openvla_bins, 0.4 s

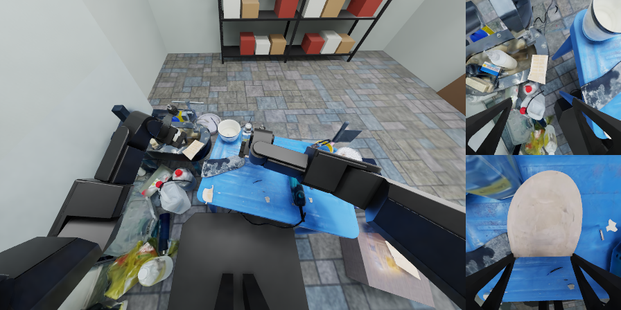R 99 15 580, 3 41 91, 97 22 -13, 92. L -246 -71 567, 16 17 97, 90 37 -22, 99. Base. Camera 568, 0 -50 -87

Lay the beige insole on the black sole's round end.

99 141 119 128 101 79 221 128 128 128 128 128 128 253 128 128 128
